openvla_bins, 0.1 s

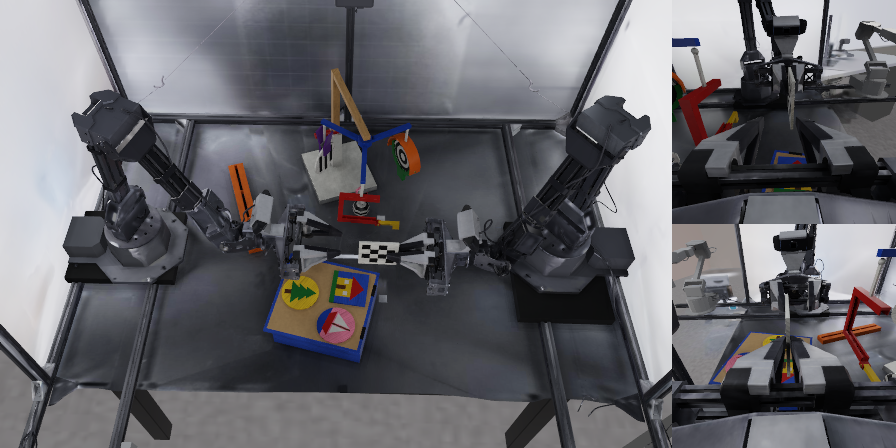R 110 57 1175, -100 -4 3, 5 -82 56, 4. L -1 36 1187, 100 5 -2, -5 83 -56, 37. Camera 1206, 0 -57 -82

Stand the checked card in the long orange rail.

128 128 128 128 128 128 0 127 126 128 128 128 128 161
